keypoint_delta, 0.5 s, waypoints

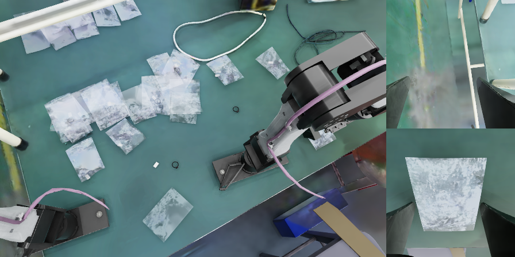R 386 687 289, -14 94 30, 89 -1 45, 87. L -667 389 180, -29 54 79, 94 2 34, 87. Camera 709, 1 92 38, 100 -1 0

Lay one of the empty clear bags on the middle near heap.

R501506501503498504493499500 L500500500
